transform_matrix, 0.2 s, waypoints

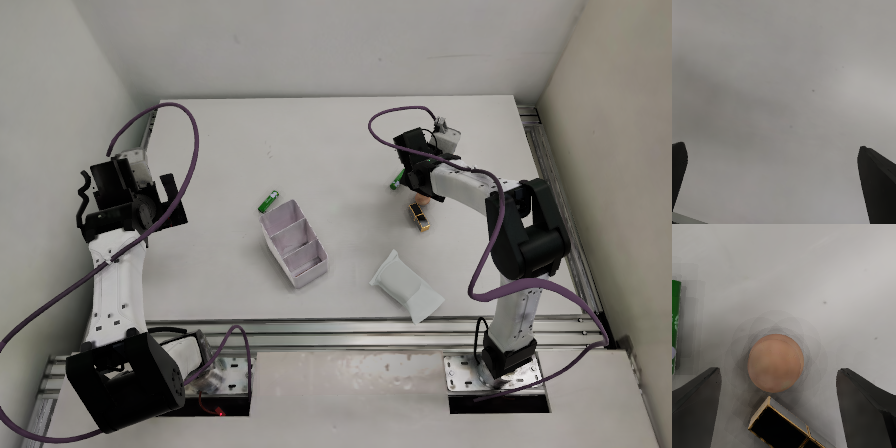R 436 -205 78, 62 -37 -69, -52 -86 0, 63. L 280 402 188, 65 23 -73, 30 -95 -3, 90. Camera -175 21 939, 50 0 -86, -1 -100 -1
right matrix: 0.596 -0.515 0.616 0.436 -0.357 -0.857 -0.372 -0.205 0.719 0.002 -0.695 0.078; gripper: 0.063
left matrix: 0.700 0.304 0.647 0.280 0.202 -0.952 0.229 0.402 0.685 -0.029 -0.728 0.188; gripper: 0.090

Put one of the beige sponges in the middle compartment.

right matrix: 0.621 -0.501 0.603 0.439 -0.356 -0.865 -0.353 -0.203 0.699 0.005 -0.715 0.052
left matrix: 0.699 0.306 0.647 0.280 0.203 -0.952 0.230 0.402 0.686 -0.029 -0.727 0.188
